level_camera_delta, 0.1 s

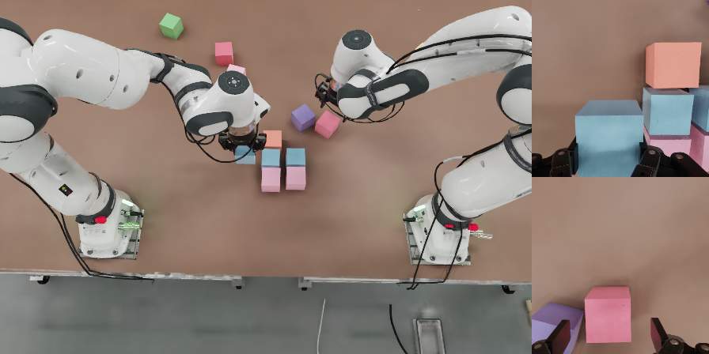R 218 1057 626, 0 100 1, 79 0 -62, 82. L -72 1038 477, 1 100 -3, 100 -1 -2, 54. Camera 1156, -1 94 35, 100 1 0

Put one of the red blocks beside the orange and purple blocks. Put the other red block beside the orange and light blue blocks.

R497504503499500500501 L501497509504499501486
